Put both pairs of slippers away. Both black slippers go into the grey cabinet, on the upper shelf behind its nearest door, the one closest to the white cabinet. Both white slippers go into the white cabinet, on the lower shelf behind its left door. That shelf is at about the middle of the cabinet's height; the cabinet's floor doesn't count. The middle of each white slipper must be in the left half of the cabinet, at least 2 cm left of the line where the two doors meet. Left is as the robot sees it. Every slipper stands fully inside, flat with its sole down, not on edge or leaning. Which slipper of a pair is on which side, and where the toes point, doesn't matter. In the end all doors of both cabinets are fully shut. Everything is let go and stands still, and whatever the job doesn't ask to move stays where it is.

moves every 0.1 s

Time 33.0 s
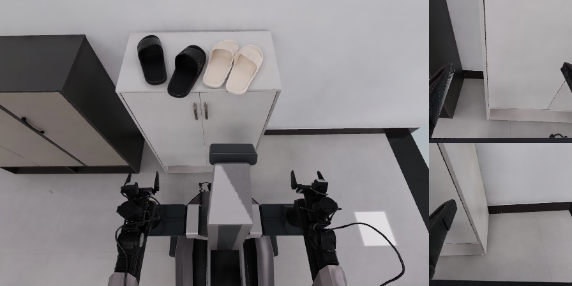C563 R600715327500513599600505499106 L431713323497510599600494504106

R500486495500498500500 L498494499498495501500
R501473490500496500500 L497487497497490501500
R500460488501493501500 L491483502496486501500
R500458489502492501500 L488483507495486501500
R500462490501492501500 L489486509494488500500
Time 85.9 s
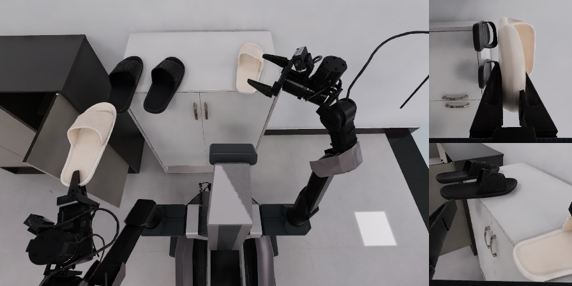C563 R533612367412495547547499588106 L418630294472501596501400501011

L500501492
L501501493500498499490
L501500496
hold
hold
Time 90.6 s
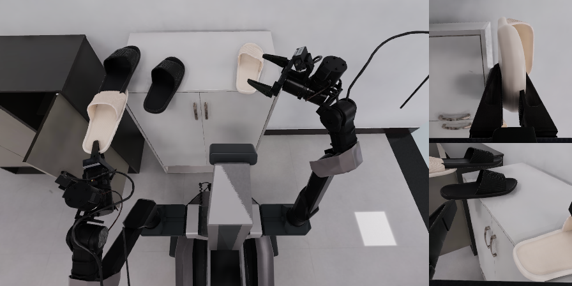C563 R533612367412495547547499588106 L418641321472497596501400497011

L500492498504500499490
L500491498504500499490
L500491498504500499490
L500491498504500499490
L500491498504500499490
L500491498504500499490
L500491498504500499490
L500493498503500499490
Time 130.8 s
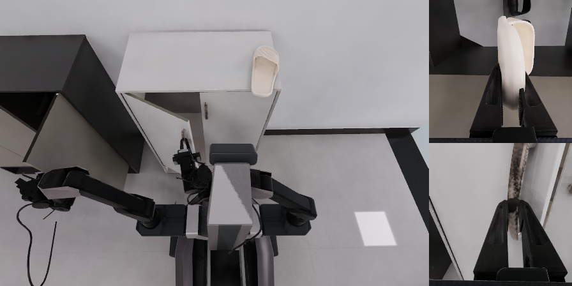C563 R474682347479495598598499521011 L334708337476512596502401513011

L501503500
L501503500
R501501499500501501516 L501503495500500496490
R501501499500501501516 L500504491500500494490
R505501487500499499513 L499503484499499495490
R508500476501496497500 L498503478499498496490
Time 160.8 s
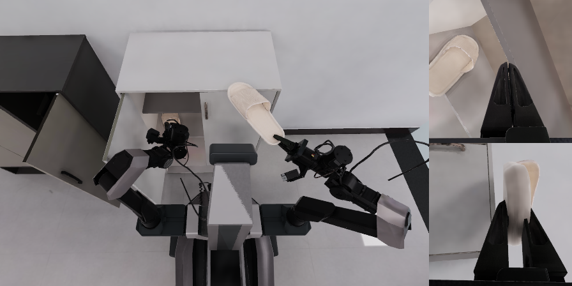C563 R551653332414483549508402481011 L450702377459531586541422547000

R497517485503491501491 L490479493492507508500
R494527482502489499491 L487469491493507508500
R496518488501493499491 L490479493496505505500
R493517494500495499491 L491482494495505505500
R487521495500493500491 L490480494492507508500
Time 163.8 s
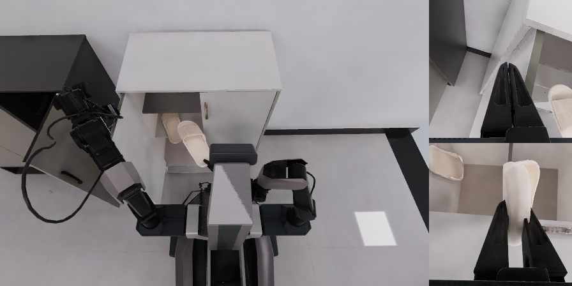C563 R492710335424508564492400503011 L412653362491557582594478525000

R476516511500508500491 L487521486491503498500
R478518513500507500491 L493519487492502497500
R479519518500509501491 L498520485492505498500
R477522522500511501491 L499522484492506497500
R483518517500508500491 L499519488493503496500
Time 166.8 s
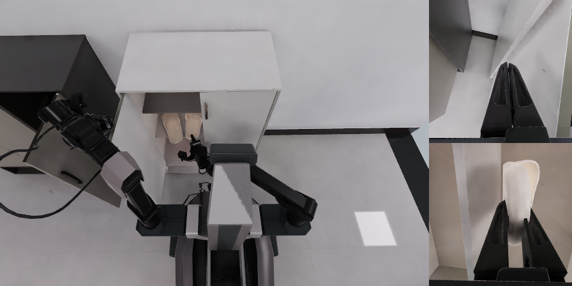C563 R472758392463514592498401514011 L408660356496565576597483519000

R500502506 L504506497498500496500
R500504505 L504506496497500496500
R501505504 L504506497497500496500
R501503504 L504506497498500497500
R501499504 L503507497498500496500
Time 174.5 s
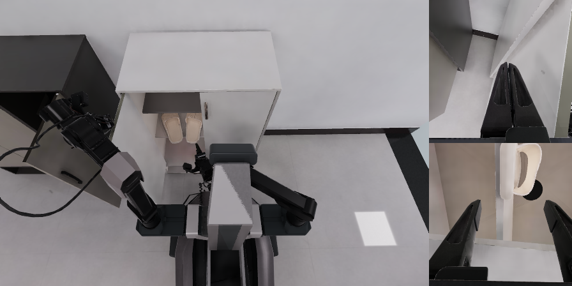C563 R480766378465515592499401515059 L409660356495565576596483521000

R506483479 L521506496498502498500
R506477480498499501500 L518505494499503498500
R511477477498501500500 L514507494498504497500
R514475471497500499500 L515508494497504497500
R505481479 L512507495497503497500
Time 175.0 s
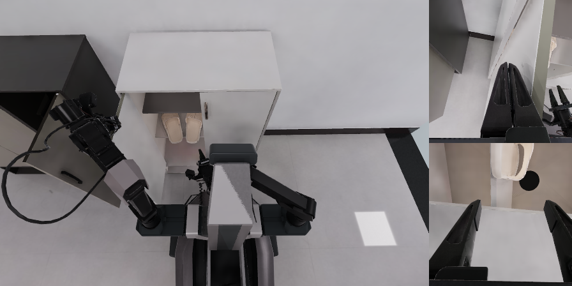C563 R484759367465520592497402520059 L414660356497564577597484517000

R507480481499500500500 L513507494498504497500
R512480478498501500500 L513507494498505497500
R514479470 L515508493498506497500
R507481480499499500500 L512508494497504496500
R509481481499499500500 L513508494497504496500
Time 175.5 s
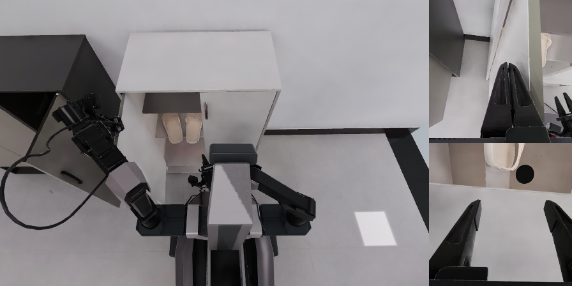C563 R490751356466523591496403523059 L418660355501563578598485510000

R514481477498499500500 L514508494498506496500
R516478470 L516508494498507497500
R508482480 L512508494497504496500
R509483481499499500500 L514507495498505497500
R514483478 L517507495498507497500
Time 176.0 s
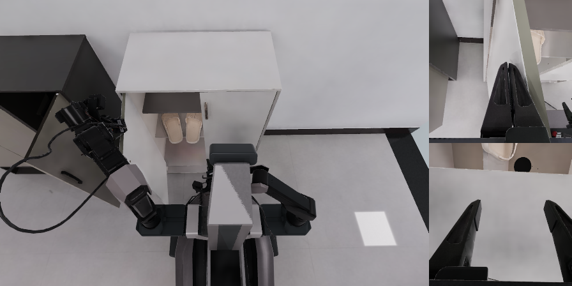C563 R495745347466525590496403525059 L421660355507561579599486503000

R511486480 L516507495498506497500
R502489490 L518508494499506498500
R500496499 L522508494500507500500
L525509494499508500500
L527509494499508500500
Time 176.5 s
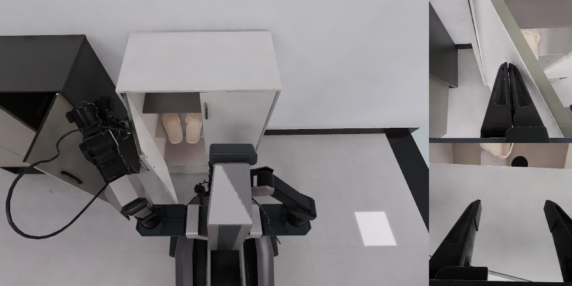C563 R498741341465525590496403526059 L428661355511559580599491493000

L525510495499508500500
L523510496499508501500
L520511497498507501500
L519511498497507501500
L519511499497506501500
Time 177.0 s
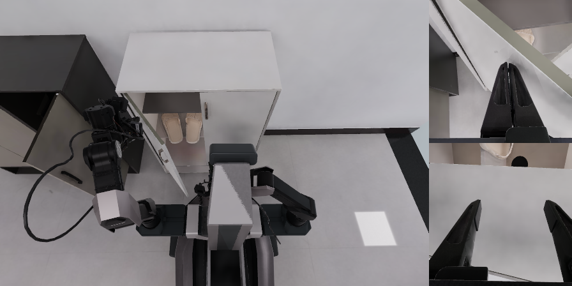C563 R498741341465525590496403526059 L436661357514557581599496486000

L518511500497506502500
L521511500498507502500
L523511500499506502500
L525511501498506501500
L526510501498506501500
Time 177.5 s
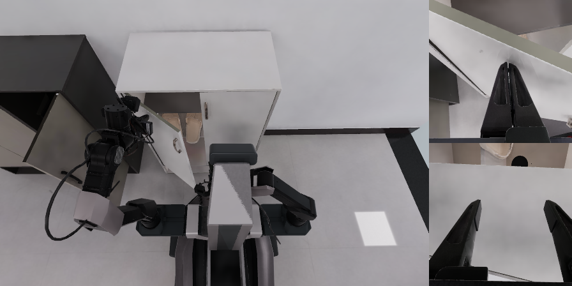C563 R498741341465525590496403526059 L444661359515553583598500482000

L527510505498504502500
L530512509497504502500
L534513514496504502500
L532514517496503502500
L529513520496503502500
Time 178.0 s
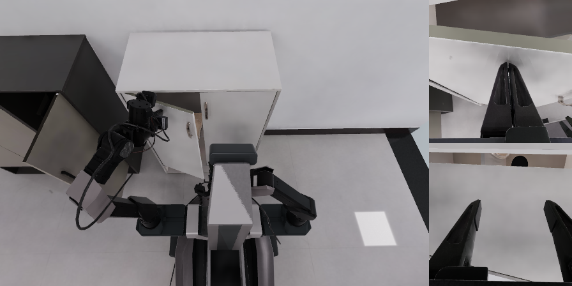C563 R498741341465525590496403526059 L457662366516552584598500481000

L524512520497502503500
L515511513497501503500
L512511510496501503500
L508511510496501503500
L506510506497501503500
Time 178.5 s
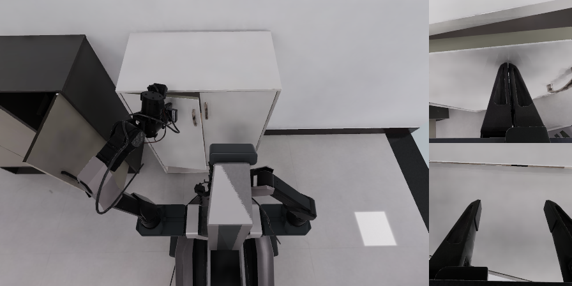C563 R498741341465525590496403526059 L463662374516551584598500481000

L505511506497501503500
L504511506496501503500
L504511507496501502500
L503511504496501502500
L502511503496501503500
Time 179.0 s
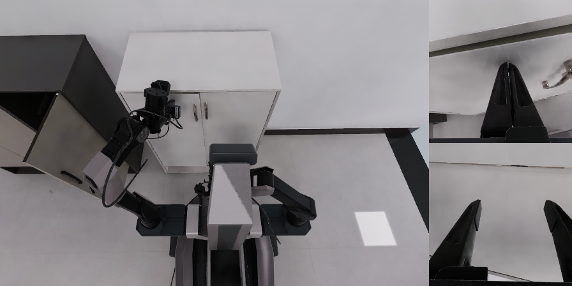C563 R498741341465525590496403526059 L465663377517551585598500481000

L502510503496501503500
L503511504496501503500
L503511505496501503500
L503511504497501503500
L503511504497501503500
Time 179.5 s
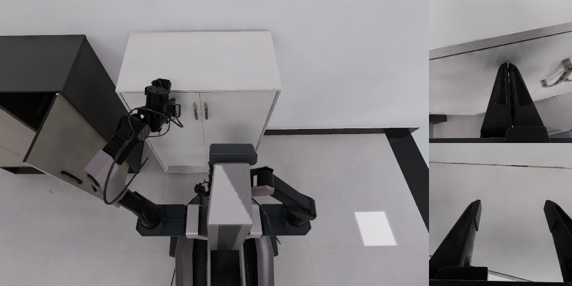C563 R498741341465525590496403526059 L465662378517551584598500481000

L503511504497501503500
L503511504497501502500
L503511503497500502500
L503511504497500502500
L503511504497501503500
L503511503497501503500
L503511504497501503500
L503511504497501502500
L503511503497501502500
L503511504497500502500
L503511504497500502500
L503511503497501503500
L497508490497500503500
L490505477498498503500
L490505479498499503500
L480506483498497502500
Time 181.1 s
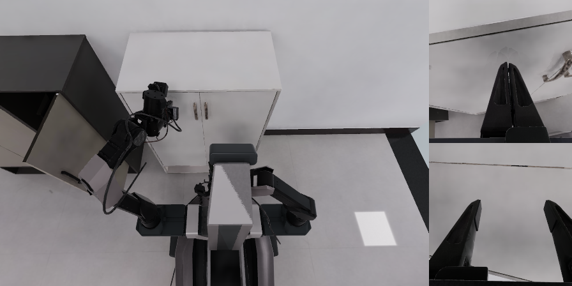C563 R498741341465525590496403526059 L462661374514549586599500484000

L468511487497493503500
L460513488497491504500
L473510490497494503500
L474510491498494502500
L468513491498492503500
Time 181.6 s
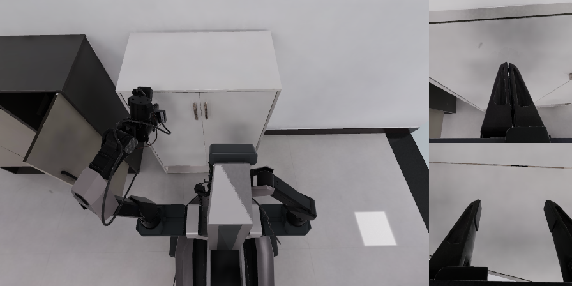C563 R498741341465525590496403526059 L449662371502547588600500498000

L460516490497489504500
L473512490497493503500
L473512490497492502500
L468514489498490502500
L461514487498488503500
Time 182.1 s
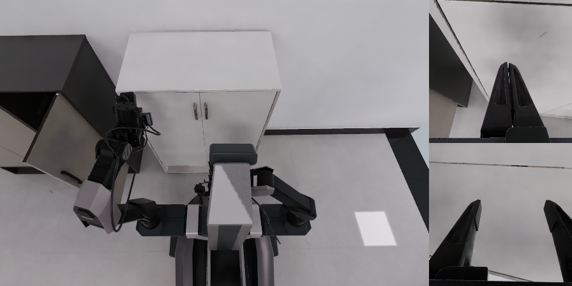C563 R498741341465525590496403526059 L433663368486545588599501515000

L474512489497492502500
L474513489497491502500
L469514488498490502500
L463515485498487502500
L461514484498486501500
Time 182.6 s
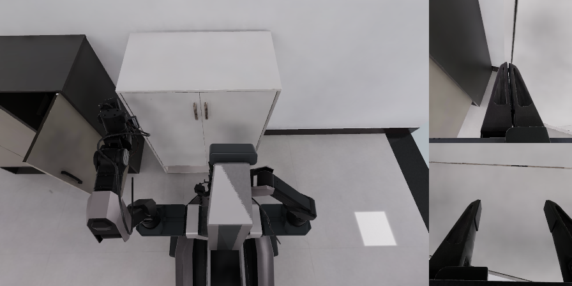C563 R498741341465525590496403526059 L420664364471541587595502530000

L462515484498486501500
L463515484498486501500
L465516483498486501500
L464516482498485501500
L465516482498486500500
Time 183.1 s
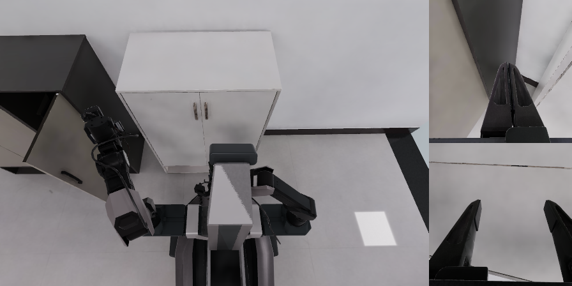C563 R498741341465525590496403526059 L400666357449535579584502554000

L465515482498487499500
L464515481499487499500
L463516481499486499500
L477516486497490499500
L477516487497492498500
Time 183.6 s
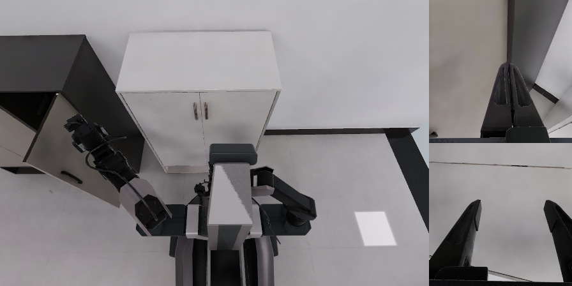C563 R498741341465525590496403526059 L386667350434530569573502568000

L471515485499491497500
L463517481499488497500
L475517487498491497500
L475516490498495496500
L470515490498497496500
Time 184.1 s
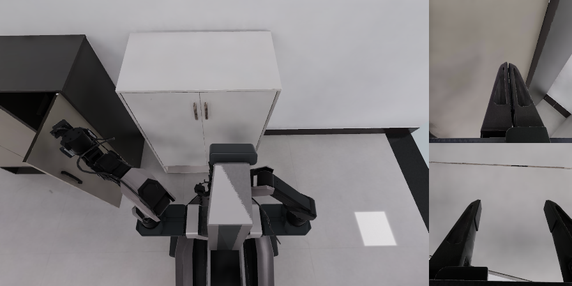C563 R498741341465525590496403526059 L373668344427526563565500576000

L462516487498495496500
L461517489498498496500
L462516491498502496500
L463516491498503495500
L460516494498503495500
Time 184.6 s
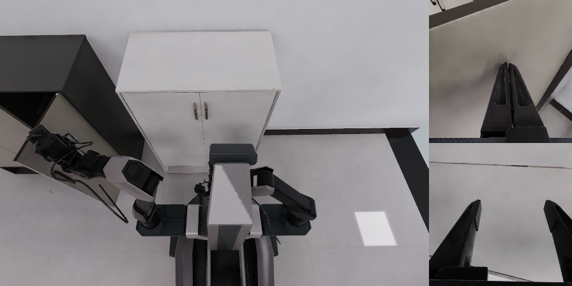C563 R498741341465525590496403526059 L356669342429526566568499573000

L458516498499504495500
L461516501499504495500
L463516505498505496500
L464515510498506496500
L465514511499506496500
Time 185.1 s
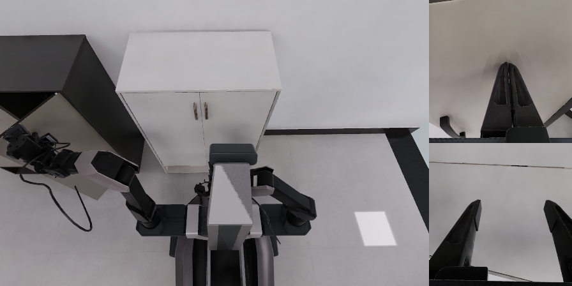C563 R498741341465525590496403526059 L340671345436526572574499567000

L467515515499506496500
L469515519498506496500
L471515520498506496500
L474515524499507495500
L476516527499507495500
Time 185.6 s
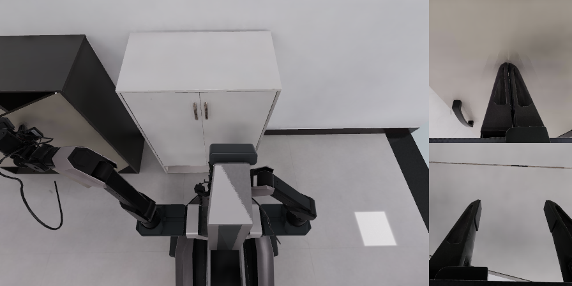C563 R498741341465525590496403526059 L324671355444525579581500558000

L478516528498507495500
L481516530498507495500
L485515529498507495500
L490514524498505496500
L493514519498504496500
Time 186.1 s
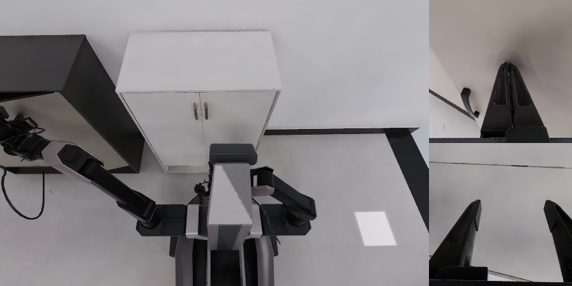C563 R498741341465525590496403526059 L316673367452526584587500550000

L496513517498504496500
L498513512498503496500
L499513510498502496500
L499513509498502495500
L499512509498502496500
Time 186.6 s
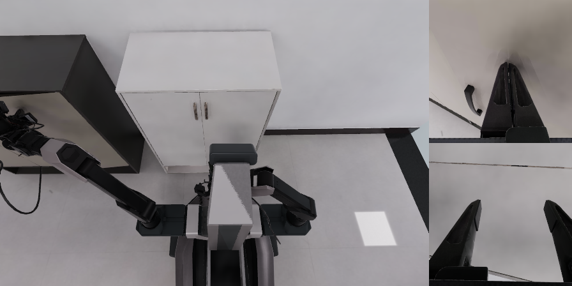C563 R498741341465525590496403526059 L314673373455526585588500547000

L500513506498501496500
L500513505498501496500
L500513506498501495500
L500513508498501495500
L500513508498502496500
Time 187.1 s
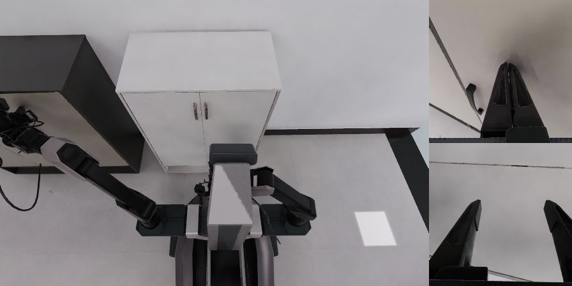C563 R498741341465525590496403526059 L313673376456525586589500545000

L500513504498501496500
L500513501498500495500
L501513500497500495500
L501513500497500496500
L501513500498500496500
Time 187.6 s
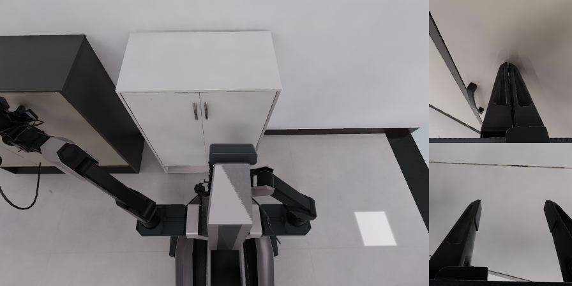C563 R498741341465525590496403526059 L313673377457526586589500545000

L501512499498500496500
L502512499498500496500
L502511500498500496500
L502512500498500496500
L501511499498500496500
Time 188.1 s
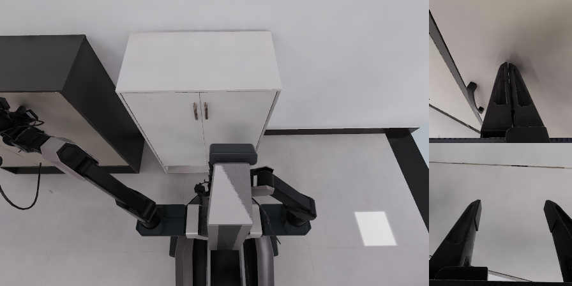C563 R498741341465525590496403526059 L313674377457526586589500545000

L501511499498500496500
L501511499498500496500
L502511499498500496500
L502511499498500496500
L502511499498500496500
L501511500498500496500
L501511500498500496500
L501511499498500496500
L506509488498501496500
L510507476498500496500
L513504466498499496540
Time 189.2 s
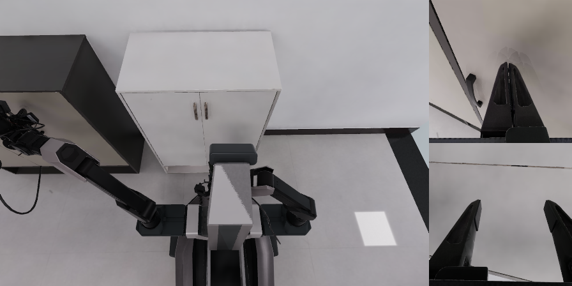C563 R498741341465525590496403526059 L315675373458527587590499544005

L515501463498499497540
L511504475498500496540
L511506478499500496540
L512508479499500496540
L512509478498499495540
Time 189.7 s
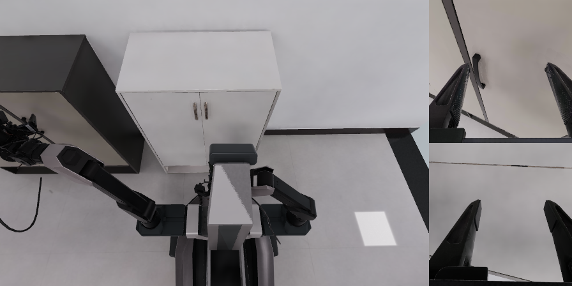C563 R498741341465525590496403526059 L320673361458527587590499544081

L510506483499499496532
L508506486499500496518
L507508488499500496506
L506508488499500496500
L506507490499500496500
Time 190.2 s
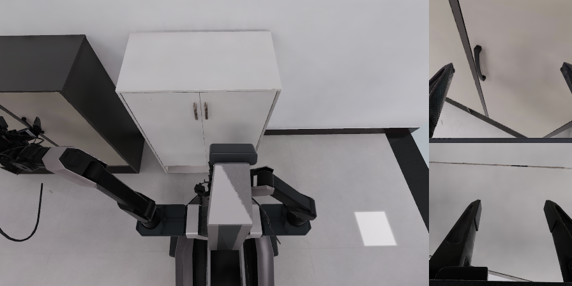C563 R498741341465525590496403526059 L323672356457526587590498544105

L505507491499500497500
L506507491499500496500
L506507491499500496500
L505507493499500496500
L503508496499500496500
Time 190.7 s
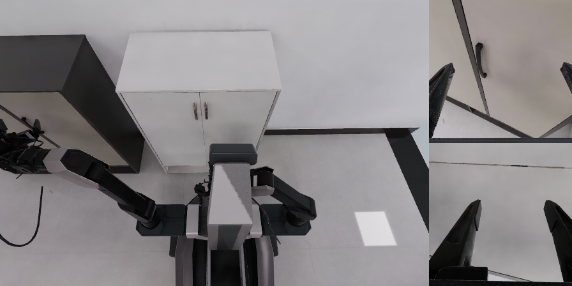C563 R498741341465525590496403526059 L324671353457526587590499544105

L502509497499500496500
L502509498499500496500
L502509498499500496500
L502509498499500496500
L502509498499500496500
L502510498499500496500
L502509498499500496500
L502507498499500497500
L502506499499500497500
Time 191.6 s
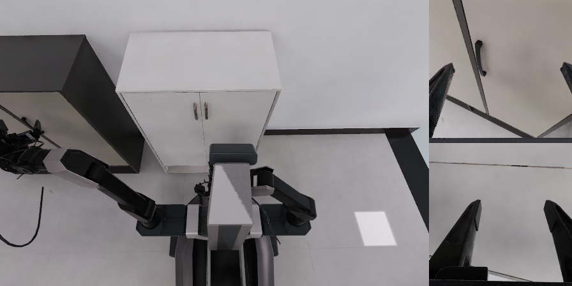C563 R498741341465525590496403526059 L324672353457527586590499545105

L502505499499500497500
L502505499
L501505499
L501505499
L501505499
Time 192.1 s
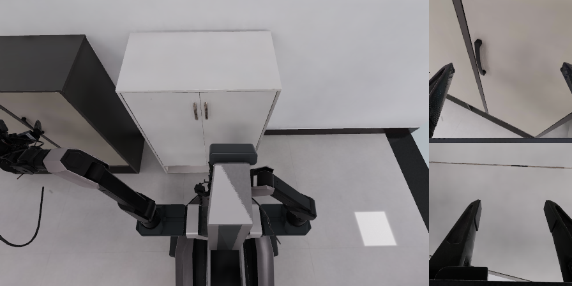C563 R498741341465525590496403526059 L325672353458527586589498545105

L501506499
L501506499
L501506499
L501506499
L501506499
L501504499
L501502499
hold
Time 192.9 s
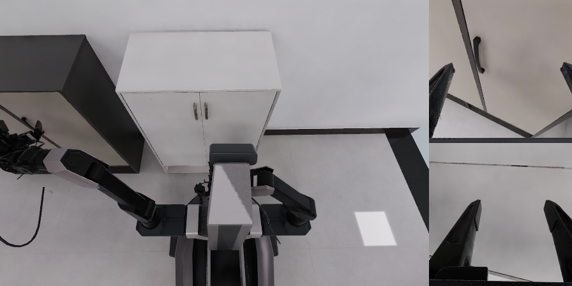C563 R498741341465525590496403526059 L325673353458528586589497545105

hold
hold
hold
hold
hold
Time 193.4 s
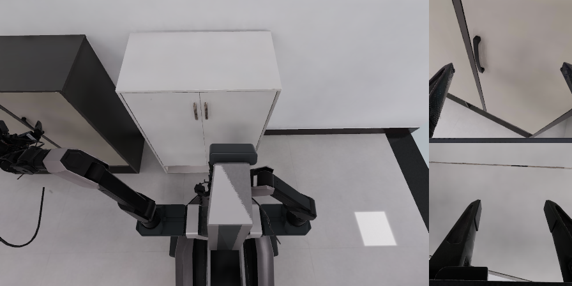C563 R498741341465525590496403526059 L325673353458528586589497545105

done
